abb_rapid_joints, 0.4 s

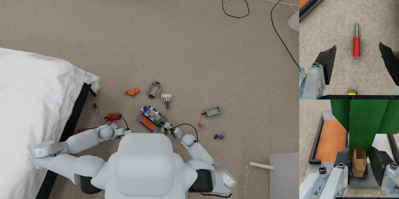R joints -68 56 -5 78 14 11 -20, 357 -86 67, 54 68 -50, 78 -62 -1, 26. L joints 32 -31 51 -101 -15 16 24, 248 129 85, 5 -50 -86, -100 -10 0, 61. Camera 43 -14 1495, 34 0 -94, 1 -100 0
T_ROB_R: MoveAbsJ [-67.6,55.5,-4.7,78.0,13.6,11.4,-19.9], vmax, fine, tool0;
T_ROB_R: g_MoveTo 26.0;
T_ROB_L: MoveAbsJ [31.9,-31.0,51.4,-100.9,-15.3,16.4,23.5], vmax, fine, tool0;
T_ROB_L: g_MoveTo 60.7;

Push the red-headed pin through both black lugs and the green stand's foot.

T_ROB_R: g_MoveTo 13.3;
T_ROB_L: MoveAbsJ [32.8,-33.4,52.5,-94.3,-13.7,11.8,23.7], vmax, fine, tool0;
T_ROB_L: g_MoveTo 31.1;
